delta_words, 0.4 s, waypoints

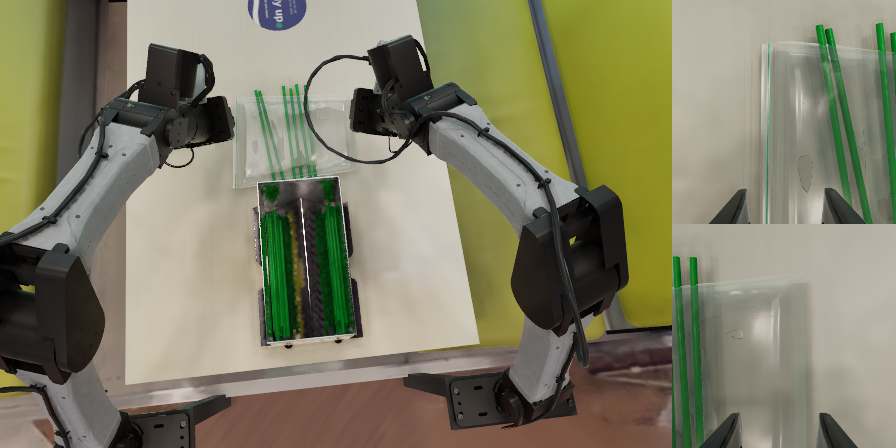R 83 727 412, -28 84 46, 95 29 5, 31. L -161 731 390, 23 85 48, 95 -30 7, 30. Camera 826, 5 96 28, 100 -5 0

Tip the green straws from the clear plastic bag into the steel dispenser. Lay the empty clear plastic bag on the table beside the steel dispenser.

R left 10 down 20 away 2 tipaway 0 close 1 L right 7 down 14 away 8 tipright 1 close 1
